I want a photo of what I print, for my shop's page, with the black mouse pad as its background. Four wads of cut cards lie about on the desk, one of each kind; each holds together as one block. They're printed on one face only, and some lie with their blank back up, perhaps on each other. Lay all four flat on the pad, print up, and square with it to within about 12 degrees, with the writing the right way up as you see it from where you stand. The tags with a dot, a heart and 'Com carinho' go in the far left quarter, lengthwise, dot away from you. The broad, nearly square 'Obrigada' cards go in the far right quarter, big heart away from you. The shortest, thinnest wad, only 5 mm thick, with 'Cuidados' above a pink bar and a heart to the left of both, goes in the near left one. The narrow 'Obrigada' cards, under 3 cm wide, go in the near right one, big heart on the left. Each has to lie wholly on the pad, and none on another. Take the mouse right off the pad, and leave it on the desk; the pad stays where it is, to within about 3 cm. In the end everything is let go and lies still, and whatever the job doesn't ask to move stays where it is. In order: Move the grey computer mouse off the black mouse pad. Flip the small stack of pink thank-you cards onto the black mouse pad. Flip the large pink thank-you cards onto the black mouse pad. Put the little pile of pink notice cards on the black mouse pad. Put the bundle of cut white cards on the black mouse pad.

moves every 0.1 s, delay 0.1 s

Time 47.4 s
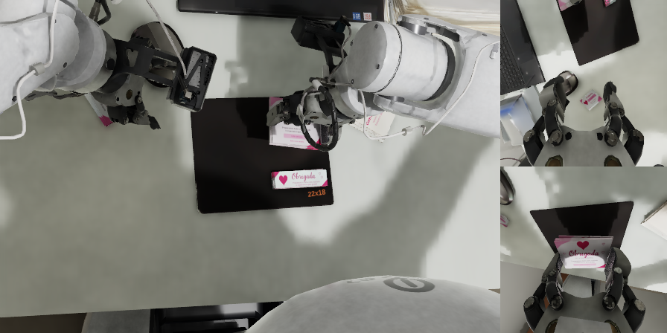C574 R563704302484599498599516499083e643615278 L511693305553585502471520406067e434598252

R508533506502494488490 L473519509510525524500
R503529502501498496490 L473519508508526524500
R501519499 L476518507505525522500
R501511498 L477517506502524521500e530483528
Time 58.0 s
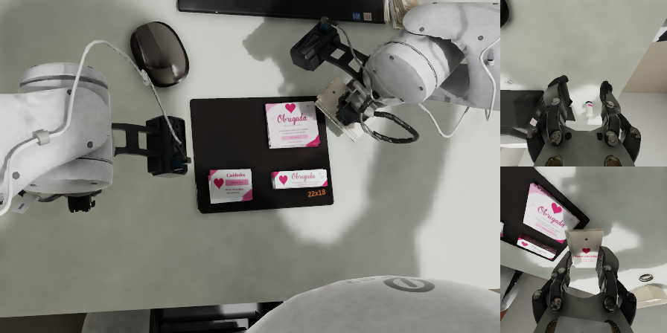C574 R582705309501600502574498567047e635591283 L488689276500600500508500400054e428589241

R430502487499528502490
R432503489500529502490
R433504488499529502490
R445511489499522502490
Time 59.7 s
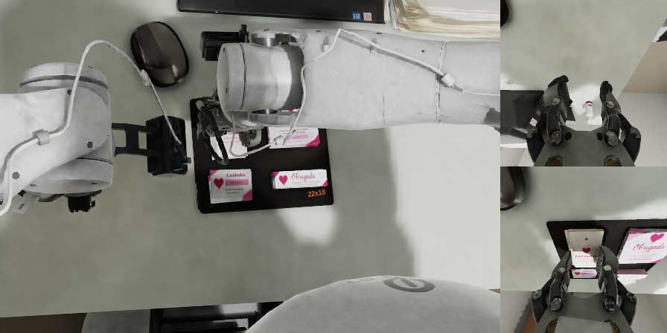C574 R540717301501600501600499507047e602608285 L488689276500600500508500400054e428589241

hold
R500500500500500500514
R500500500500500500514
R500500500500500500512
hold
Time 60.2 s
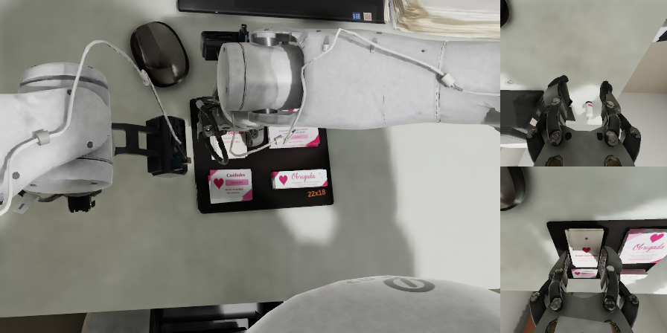C574 R540717301501600501600499507057e602608285 L488689276500600500508500400054e428589241

hold
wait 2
R500494500
R500489500
R507479500
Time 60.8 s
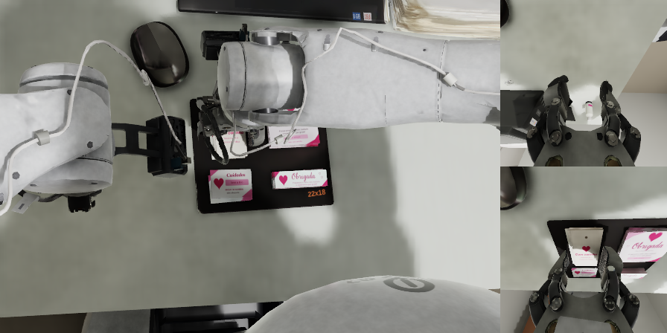C574 R540716301501600500600499507060e602607285 L488689276500600500508500400054e428589241

R514471500e513467504
R531471503e525461504
R548475506
R560481505
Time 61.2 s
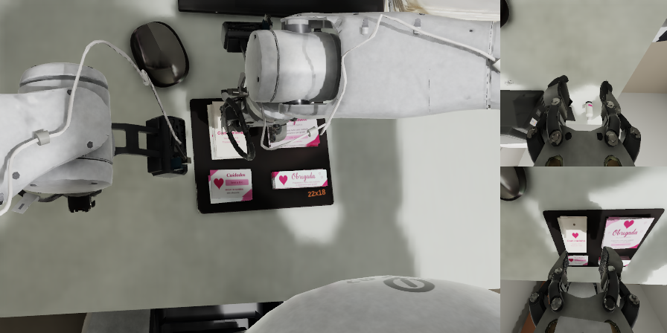C574 R549705301500600500600500507060e611595286 L488689276500600500508500400054e428589241

R563483503
R566484502
R566484502e544467483
R562485502e538469481
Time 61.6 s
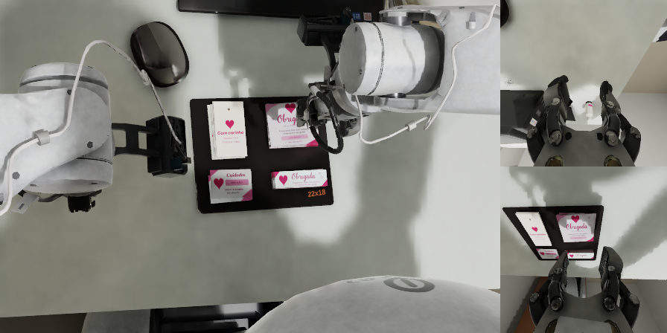C574 R575699302500600500600500507060e631584283 L488689276500600500508500400054e428589241

R558486503
R540490501
R526493501
R511497500
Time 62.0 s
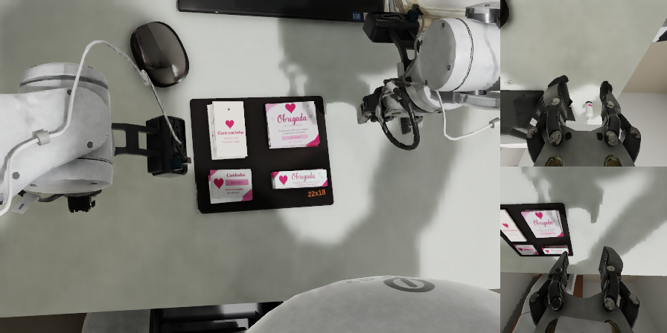C574 R594694303501600500600499507060e643575277 L488689276500600500508500400054e428589241

R504499500
hold
hold
hold
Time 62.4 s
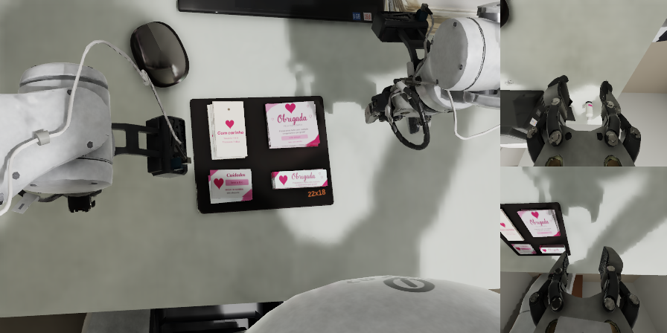C574 R596693303501600500600499507060e644575276 L488689276500600500508500400054e428589241

hold
hold
hold
hold
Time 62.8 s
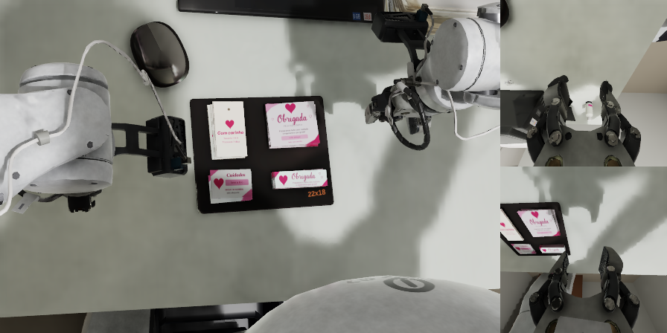C574 R596693303501600500600499507060e645575276 L488689276500600500508500400054e428589241

hold
hold
hold
hold
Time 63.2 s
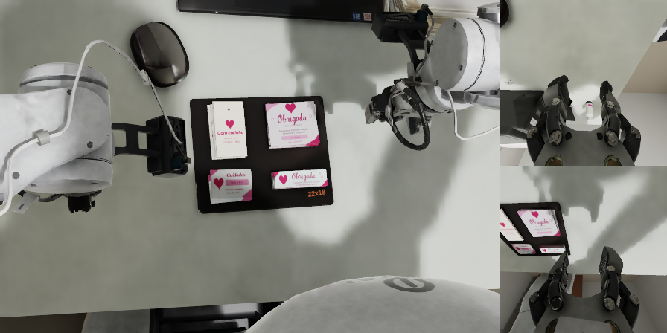C574 R596693303501600500600499507060e645575276 L488689276500600500508500400054e428589241

hold
hold
hold
hold
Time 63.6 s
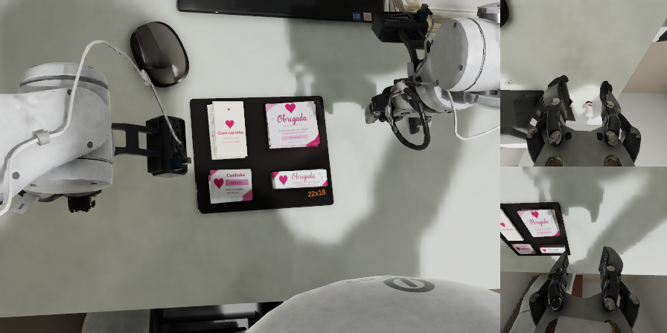C574 R596693303501600500600499507060e645575276 L488689276500600500508500400054e428589241

done
